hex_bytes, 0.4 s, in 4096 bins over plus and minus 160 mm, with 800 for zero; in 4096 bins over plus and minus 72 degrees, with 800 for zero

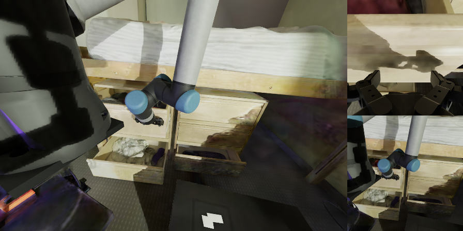R -103 366 544, 6 76 65, 100 0 -9, 85. Camera -172, 3 48 88, 100 -7 0

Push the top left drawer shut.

88A80C8E680885C7FE000
